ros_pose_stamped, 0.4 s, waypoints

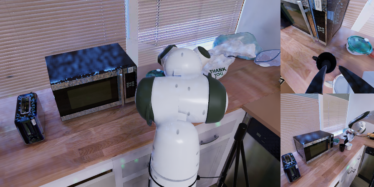R 575 -326 130, 44 24 -86, 51 -86 2, 43. Camera -191 181 848, 71 -34 -62, -43 -90 0
pose: {position: {x: 0.5751, y: -0.3262, z: 0.1300}, orientation: {x: -0.930, y: -0.257, z: -0.254, w: 0.059}}
gripper: {position: 0.0426}

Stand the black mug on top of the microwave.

pose: {position: {x: 0.6118, y: -0.3253, z: 0.0849}, orientation: {x: -0.922, y: -0.289, z: -0.245, w: 0.079}}
gripper: {position: 0.0422}
